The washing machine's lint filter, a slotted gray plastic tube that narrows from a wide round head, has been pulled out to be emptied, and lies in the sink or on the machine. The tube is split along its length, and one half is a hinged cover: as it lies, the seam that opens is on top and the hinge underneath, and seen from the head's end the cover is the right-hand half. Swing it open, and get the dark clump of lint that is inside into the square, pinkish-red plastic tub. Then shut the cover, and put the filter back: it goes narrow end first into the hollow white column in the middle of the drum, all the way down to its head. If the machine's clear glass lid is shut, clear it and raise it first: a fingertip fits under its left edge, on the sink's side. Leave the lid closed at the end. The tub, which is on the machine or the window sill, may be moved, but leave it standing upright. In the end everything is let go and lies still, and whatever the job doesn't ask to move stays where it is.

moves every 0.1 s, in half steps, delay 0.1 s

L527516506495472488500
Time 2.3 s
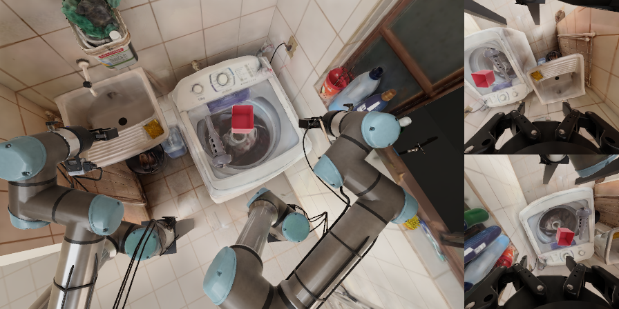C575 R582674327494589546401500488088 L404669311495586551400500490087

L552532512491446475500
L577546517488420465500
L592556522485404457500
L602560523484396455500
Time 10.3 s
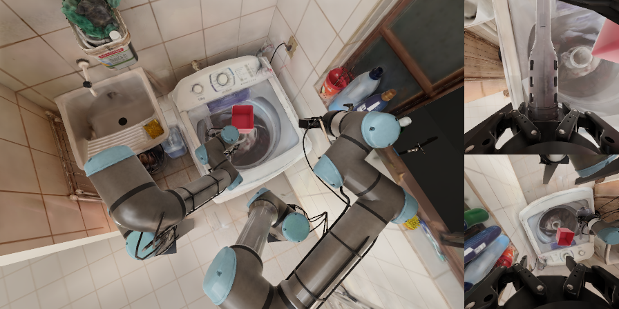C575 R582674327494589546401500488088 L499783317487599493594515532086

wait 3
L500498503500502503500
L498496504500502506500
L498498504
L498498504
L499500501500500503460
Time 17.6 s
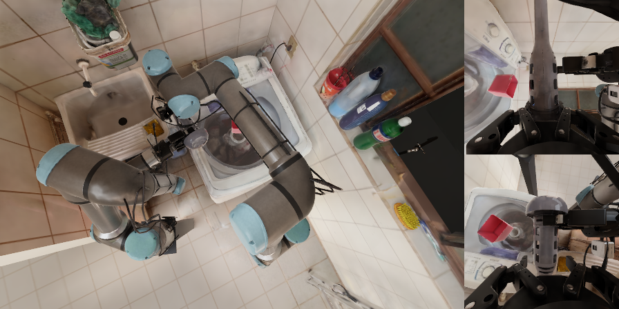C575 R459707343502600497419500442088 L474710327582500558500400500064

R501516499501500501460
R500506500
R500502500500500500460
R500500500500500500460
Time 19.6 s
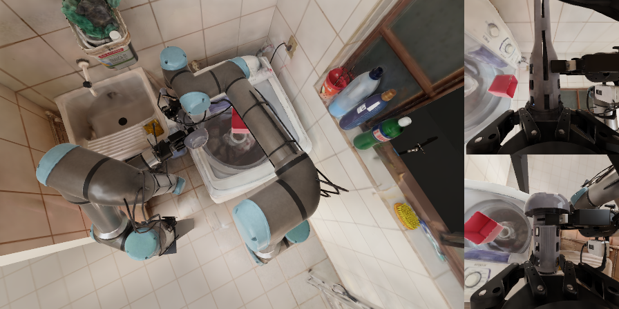C575 R459710343486598486420481443058 L474710327582500558500400500065

R510478508448504574490
R511476509445504577490
R514478509444504578490
R516480512444504578490
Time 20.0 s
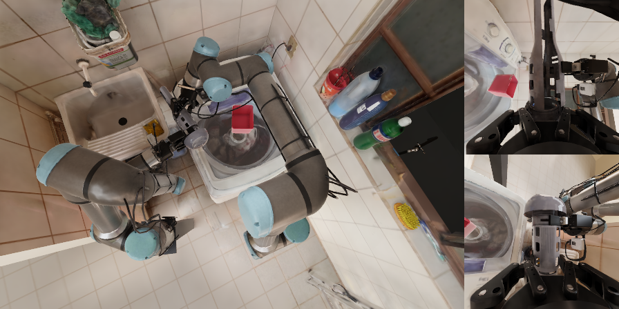C575 R460707344458584467431447452058 L474710327582500558500400500065

R518482514444504578490
R519484515444504578490
R519488515444504578490
R519490518442506576490 L498500504
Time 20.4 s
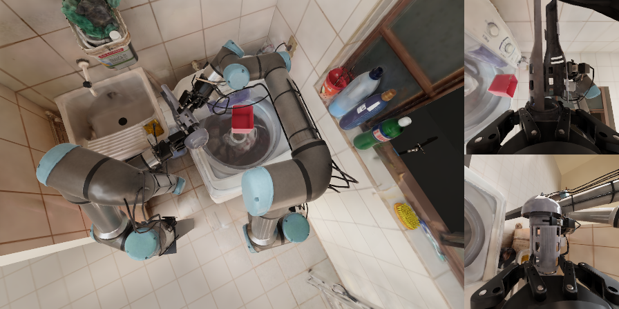C575 R461705345434556450453417468058 L475710327582500557500400500065

R520492519442506576490 L498500504
R522496518442506576490 L498500504
R522498518444506575490 L498500504
R522500518447506572490 L498500504
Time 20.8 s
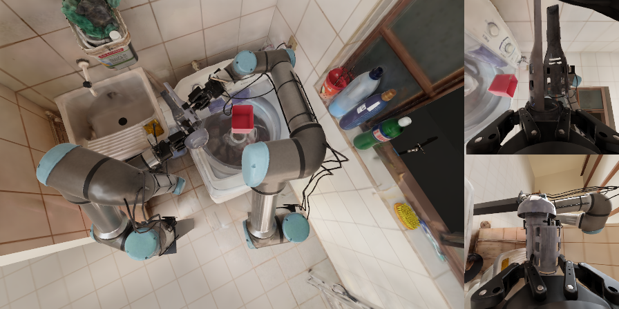C575 R463703346422524442479403488058 L475710327582500557500400500065

R520500517450504567490 L498498504
R518502516453504564490 L498498504
R514502512465504548526 L498498504
R508502509477502531526 L498498504
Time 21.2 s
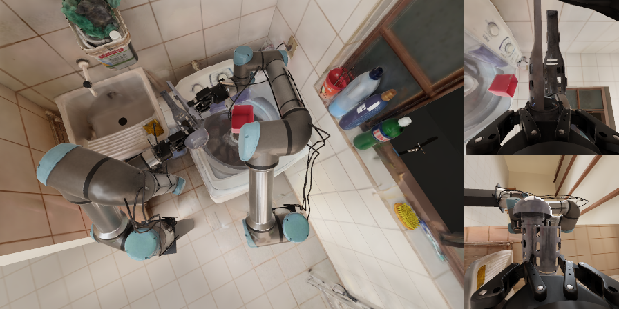C575 R466704348420484442511401512057 L475710327582500557500400500065

R504500504486502518526 L498498504
R501500501494500508526 L497498503
R501500501498500504523
R501500501499500501506
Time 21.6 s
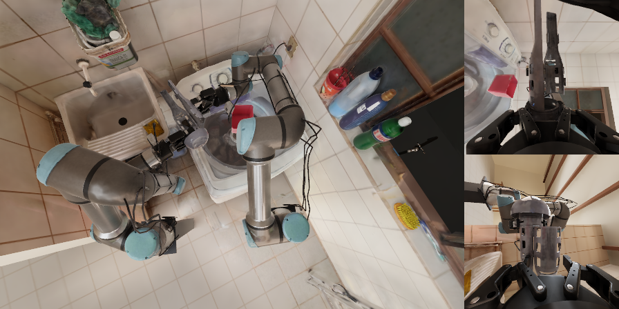C575 R467704349422471445521404519080 L474710327582500558500400500065

hold
hold
hold
hold
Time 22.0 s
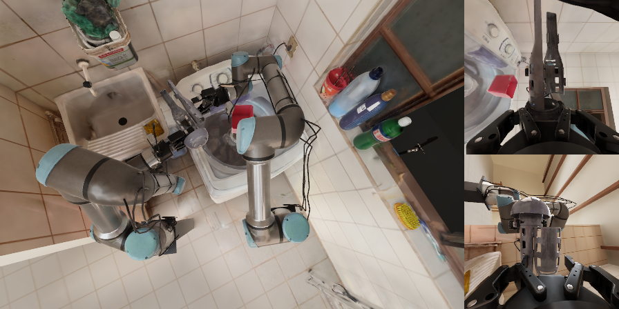C575 R467704349422471445522404520083 L474710327582500558500400500064

hold
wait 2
R530510521515498487500
R560518543527498473500
R559504541550494466500
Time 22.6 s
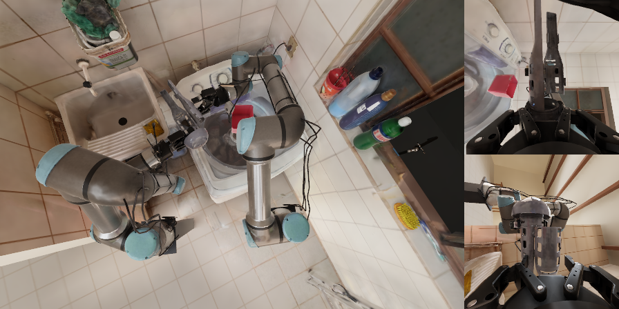C575 R468704350422473444520404518083 L474710327582500558500400500064

R549486534567492464500
R530466521580488466492
R516452512588486466492
R508442506592484468489
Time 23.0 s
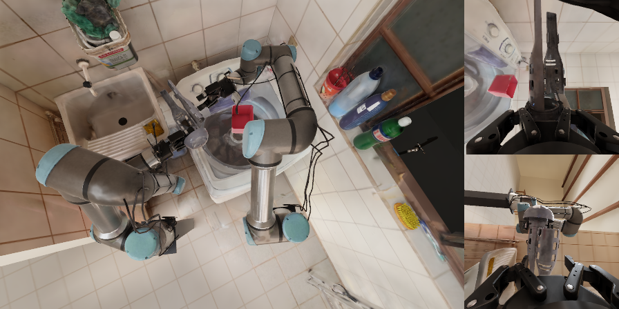C575 R474704354422499438506400494083 L474710327582500558500400500064

R503438503594484469489
R499436501594482469491
R499436501595482471493
R494444497592476471493
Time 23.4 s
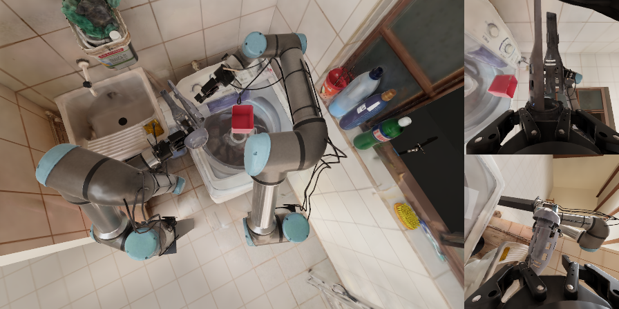C575 R475697354428533439495410457073 L474710327582500558500400500064

R492452494591470472493
R482468486583460473495
R477482480578450473500
R470496476572442472500
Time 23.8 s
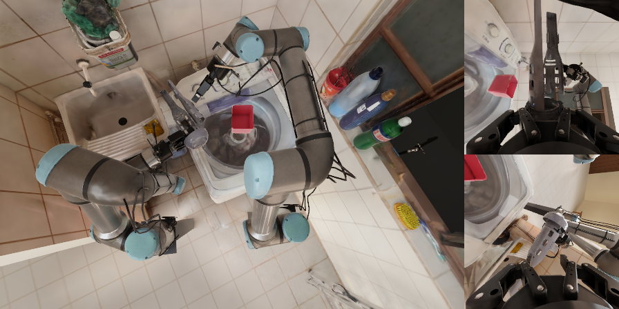C575 R474691353441563449493433426066 L474710327582500558500400500064

R466504471569434472500
R465510470567430472500
R462512470565428471500
R461512468564426469500
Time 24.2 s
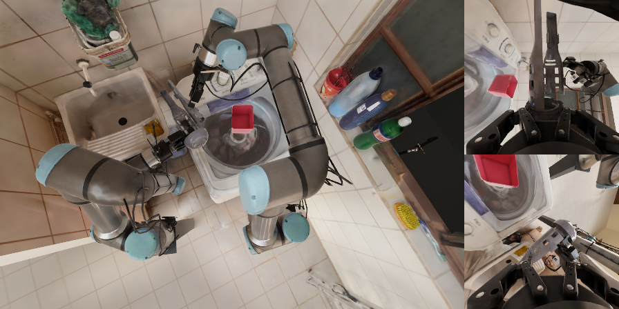C575 R470692350459580456506454411064 L474710327582500558500400500064

R461512468564426469500
R461512468564426469495
R461512468564426469495
R461520468558432472494
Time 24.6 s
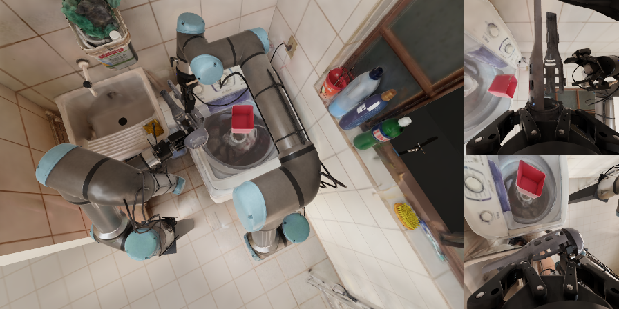C575 R465694346485595474533480408064 L474710327582500558500400500064

R462524470552438474490
R471520477538456482500
R481514485525472488500
R489508491513484494500
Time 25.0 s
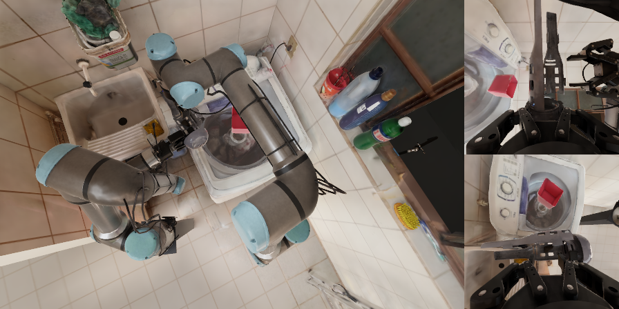C575 R461696343499600493554495416057 L474710327582500558500400500064

R495504494506492497500
R499502496
hold
hold
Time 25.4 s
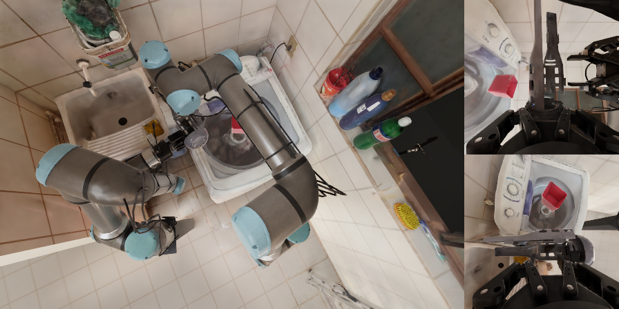C575 R460697342501600497558497419054 L474710327582500558500400500064

hold
hold
hold
hold
R509518489481500485476
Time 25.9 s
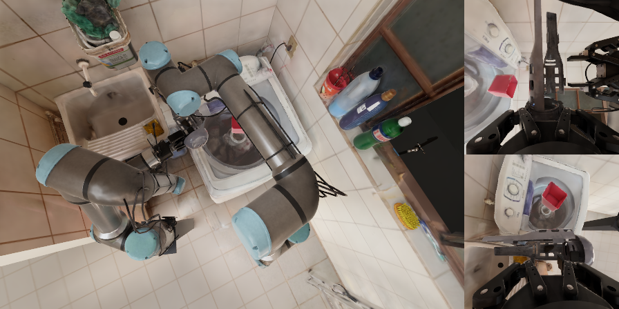C575 R460697342501600497559497419054 L474710327582500558500400500064

R518536478460500471476
R526552469444498459460
R530562462434498451460
R529566463444498459460
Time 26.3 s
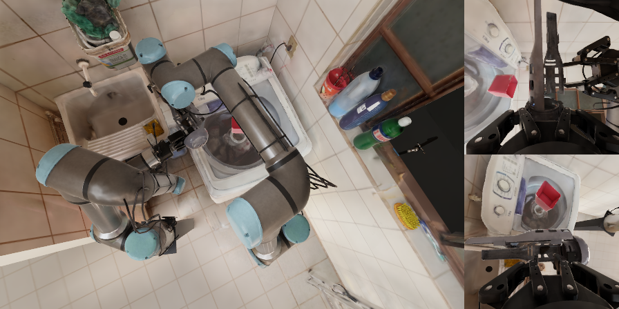C575 R461701339511598484558481421035 L474710327582500558500400500064

R527566465458498468471
R523564469474500480483
R521562473485500489486
R517560477492500494500
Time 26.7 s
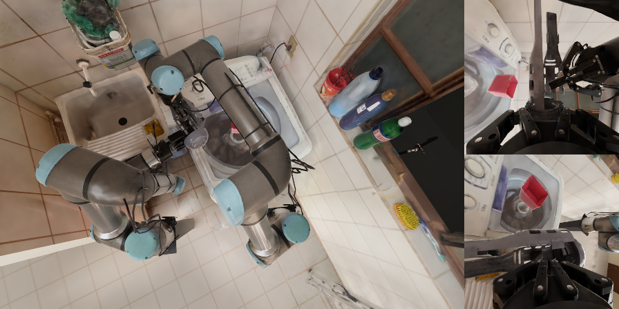C575 R465708335525591466554458427002 L474710327582500558500400500064

R517560480
R504542496507500505500
R492530512516500512500
R483520523526500520500
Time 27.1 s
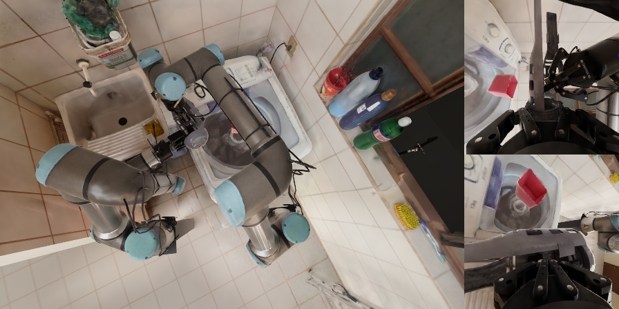C575 R466715333526590464553456428001 L474710327582500558500400500064

R479512530533500524500
R476508533537500526500
R476506536538500527500
R480488532536500524500
